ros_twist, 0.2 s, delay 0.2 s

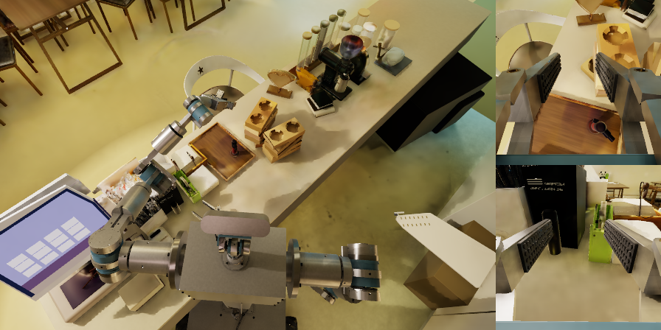R 308 205 112, 56 81 -18, 82 -57 -1, 61. L 766 100 330, 64 -31 -70, -43 -90 0, 41. Camera -162 -34 1406, 48 2 -87, 7 -100 2

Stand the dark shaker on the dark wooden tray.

right_twist: {linear: {x: -0.041, y: 0.254, z: -0.100}, angular: {x: -0.22, y: 0.09, z: 0.38}}
right_gripper: {position: 0.062}
left_twist: {linear: {x: 0.000, y: 0.000, z: 0.000}, angular: {x: 0.00, y: 0.00, z: 0.00}}
left_gripper: {position: 0.042}
